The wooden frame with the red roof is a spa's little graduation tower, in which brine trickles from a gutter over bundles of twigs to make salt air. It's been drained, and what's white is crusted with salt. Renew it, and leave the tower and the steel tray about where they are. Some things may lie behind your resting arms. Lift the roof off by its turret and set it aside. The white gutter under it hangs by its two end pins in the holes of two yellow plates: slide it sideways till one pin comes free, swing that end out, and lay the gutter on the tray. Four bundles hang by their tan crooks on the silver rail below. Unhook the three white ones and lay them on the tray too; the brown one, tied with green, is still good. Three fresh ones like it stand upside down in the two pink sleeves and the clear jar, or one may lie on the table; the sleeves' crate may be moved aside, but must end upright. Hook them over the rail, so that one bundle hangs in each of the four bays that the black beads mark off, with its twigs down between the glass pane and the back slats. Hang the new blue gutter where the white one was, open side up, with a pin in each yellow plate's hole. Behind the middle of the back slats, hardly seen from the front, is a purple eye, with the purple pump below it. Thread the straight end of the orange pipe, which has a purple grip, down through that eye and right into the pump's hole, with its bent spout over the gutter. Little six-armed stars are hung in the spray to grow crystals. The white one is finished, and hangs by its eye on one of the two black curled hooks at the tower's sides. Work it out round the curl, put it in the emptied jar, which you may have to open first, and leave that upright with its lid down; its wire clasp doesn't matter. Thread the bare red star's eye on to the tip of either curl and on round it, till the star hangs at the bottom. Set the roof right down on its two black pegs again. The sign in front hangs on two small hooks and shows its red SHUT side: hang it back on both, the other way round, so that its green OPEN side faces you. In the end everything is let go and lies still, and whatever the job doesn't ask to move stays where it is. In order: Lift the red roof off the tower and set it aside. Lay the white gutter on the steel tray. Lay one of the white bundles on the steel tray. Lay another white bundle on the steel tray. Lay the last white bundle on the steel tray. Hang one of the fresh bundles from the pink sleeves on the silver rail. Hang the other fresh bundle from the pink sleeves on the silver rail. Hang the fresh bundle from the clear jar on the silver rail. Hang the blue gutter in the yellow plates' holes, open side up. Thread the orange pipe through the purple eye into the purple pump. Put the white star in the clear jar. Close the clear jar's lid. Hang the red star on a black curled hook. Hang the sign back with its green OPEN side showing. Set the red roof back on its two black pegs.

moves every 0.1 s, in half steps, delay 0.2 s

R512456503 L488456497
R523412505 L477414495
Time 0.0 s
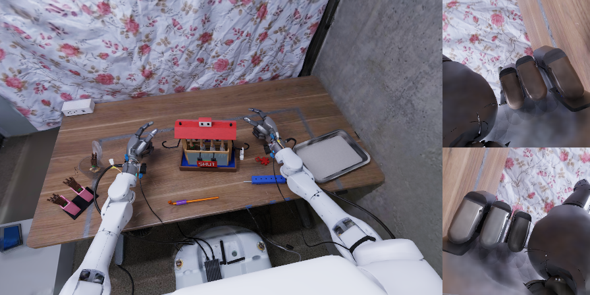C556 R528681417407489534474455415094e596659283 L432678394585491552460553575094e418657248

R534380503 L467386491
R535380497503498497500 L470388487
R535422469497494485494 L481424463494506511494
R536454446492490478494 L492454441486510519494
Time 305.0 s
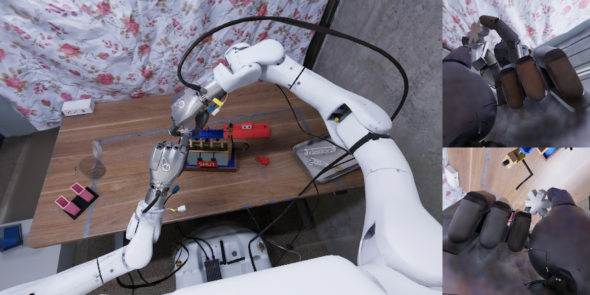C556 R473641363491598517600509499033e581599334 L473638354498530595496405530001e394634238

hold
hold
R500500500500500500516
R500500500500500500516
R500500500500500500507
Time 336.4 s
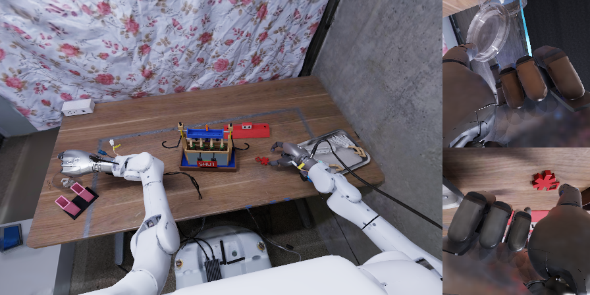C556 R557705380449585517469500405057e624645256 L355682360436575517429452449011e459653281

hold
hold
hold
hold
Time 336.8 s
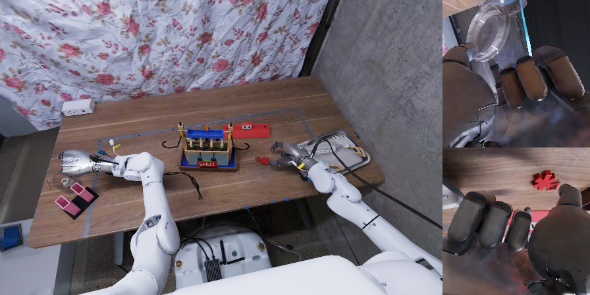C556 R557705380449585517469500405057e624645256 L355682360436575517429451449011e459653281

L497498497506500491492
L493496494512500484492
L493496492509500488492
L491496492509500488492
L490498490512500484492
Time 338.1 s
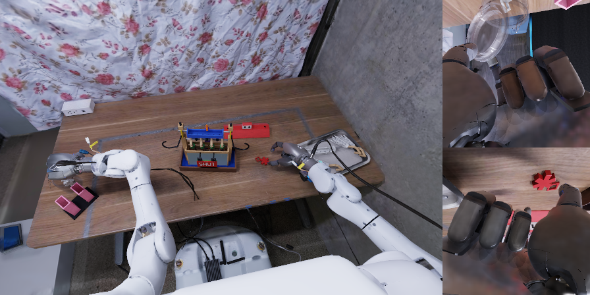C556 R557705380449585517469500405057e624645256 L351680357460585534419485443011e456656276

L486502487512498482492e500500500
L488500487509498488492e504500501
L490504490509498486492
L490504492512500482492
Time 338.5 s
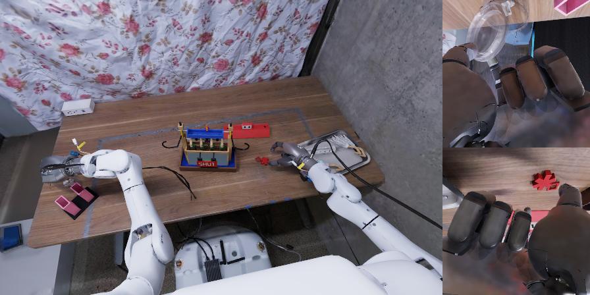C556 R557705380449585517469500405057e624645256 L348680355468586539419497442011e454657276

L488502489511500486492
L488502487511498486492
L488504487512500482492e497498503
L488504489509500488492e501496504
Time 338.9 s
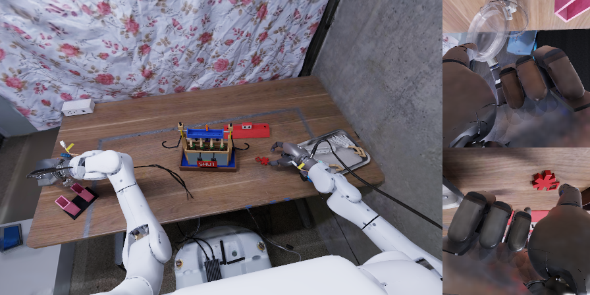C556 R557705380449585517469500405057e624645256 L347680355478586547419510442011e453657276

L490506490509498486492
L492508490512498482492
L490504488509498486492
L494502490503498495492
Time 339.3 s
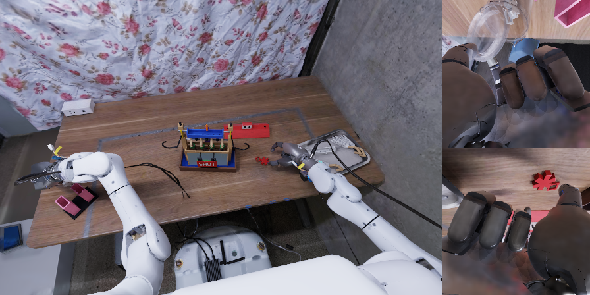C556 R557705380449585517469500405057e624645256 L345680353487584553421523444011e452656276

L497502495
L498504498
L500504498
L500504498
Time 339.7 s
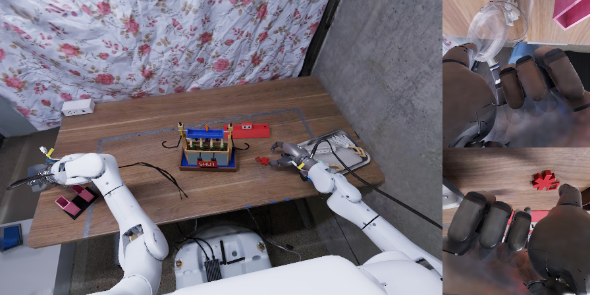C556 R557705380449585517469500405057e624645256 L344680352489583554422526443011e451656276

L500504498
L500504498
L502504498
hold
L500504508506500489492
L499508516512500480492
L496508518517500477492
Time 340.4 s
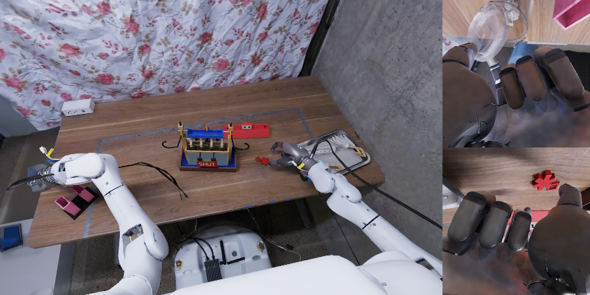C556 R557705380449585517469500405057e624645256 L345681353491583556422529444011e450656277

L498506518517500477492
L499506514515500477492e493480525
L501504515515498477492e496480526
L505506515518498475492
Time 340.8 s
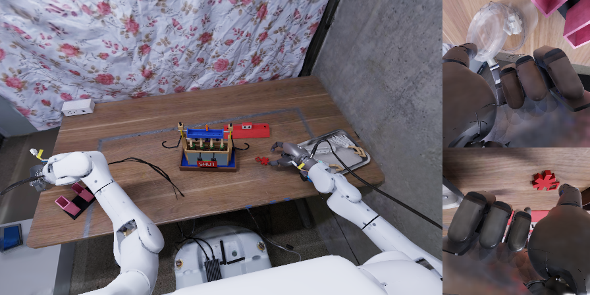C556 R557705380449585517469500405057e624645256 L344683356505576564428547449011e448653280

L507508516517500477492
L506508510517500479492
L507508508515498477492
L509510506515498477492e496484518
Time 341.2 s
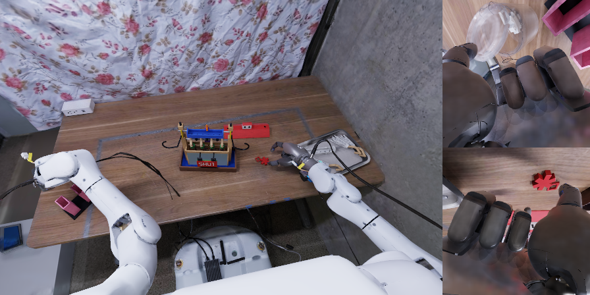C556 R557705380449585517469500405057e624645256 L346685360517566573438565456011e446650283

L511508506517500477492e501486516
L517510508517500477492
L517512508515498477492
L519508508510498484492
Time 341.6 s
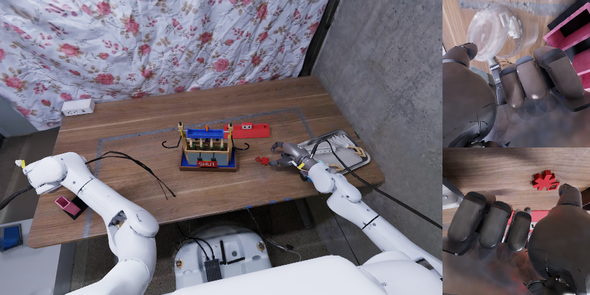C556 R557705380449585517469500405057e624645256 L349687361527554580450579464011e445648285

L517504506506500493492
L519502508
L513500505502500498492e516492512
L509500504e516492512
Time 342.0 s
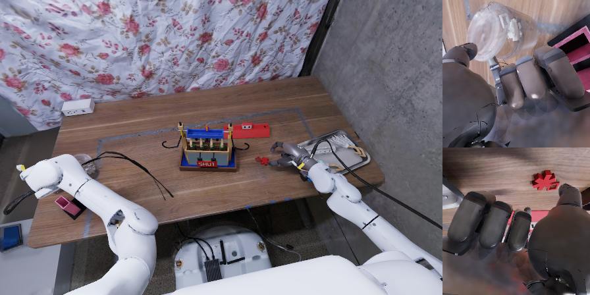C556 R557705380449585517469500405057e624645256 L353688363530548583456584468011e446648286

L513500505
L515500507
L515498505
L511498504
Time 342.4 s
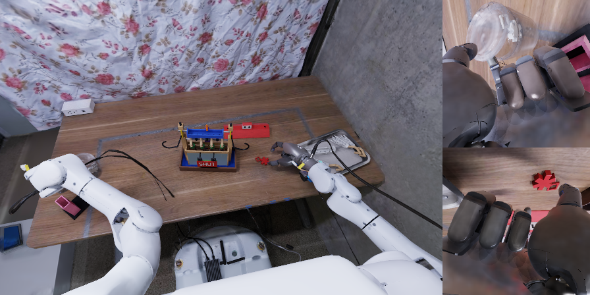C556 R557705380449585517469500405057e624645256 L355689363530547583457584468011e448647287

L505498503
hold
hold
hold
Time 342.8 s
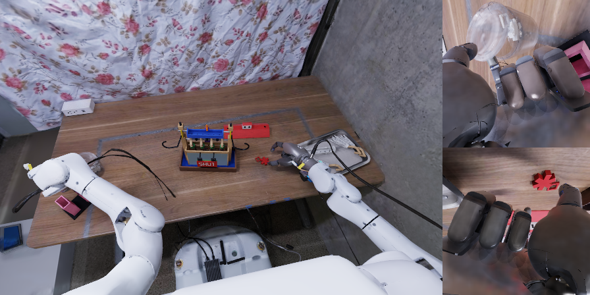C556 R557705380449585517469500405057e624645256 L356689364530547583457584468011e450647287

L500500500500500500514
L500500500500500500505
hold
hold
hold
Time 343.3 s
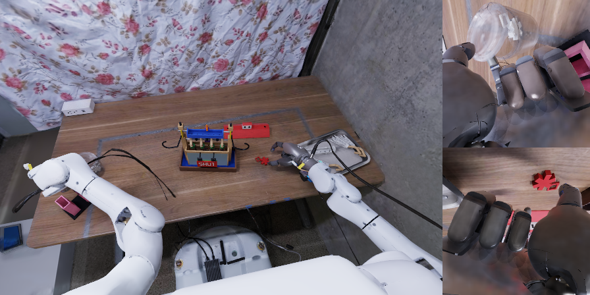C556 R557705380449585517469500405057e624645256 L356689364530547583457584468015e450647287

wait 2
L500500500500500500514
L500500500500500500514
L494490482500500500507
L487480466
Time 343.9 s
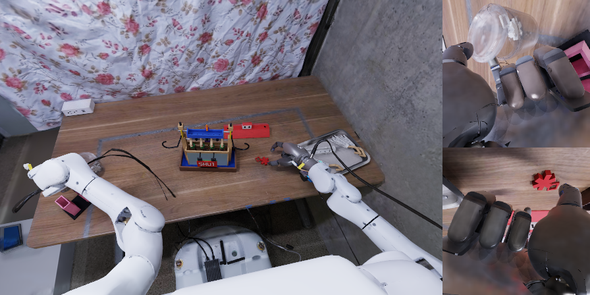C556 R557705380449585517469500405057e624645256 L356689364530547583457584468024e449647287

L483468464492504507494
L488462471483508511493
L501460494476514515488e489488512
L510462512471518518491e503476525
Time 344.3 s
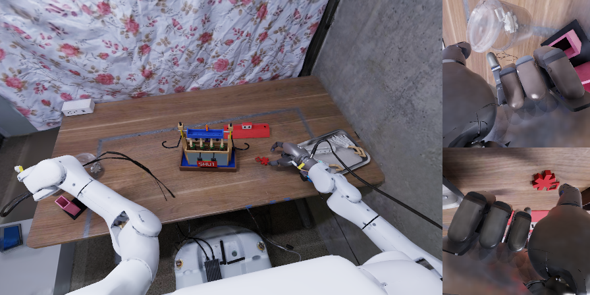C556 R557705380449585517469500405057e624645256 L354683357531553579454581464021e447648286

L532482540479518514495
L540502550481516514500
L544518544481512512500
L537514539486510509500
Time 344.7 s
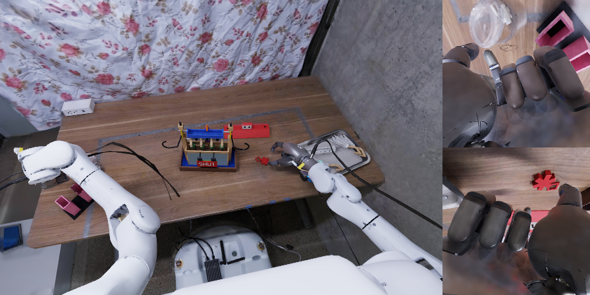C556 R557705380449585517469500405057e624645256 L357680360530570565440567455006e447646288

L531512529489508506500
L517506516493504503500e514488511
L513504515495504503496e512490511
L513506515495504503500
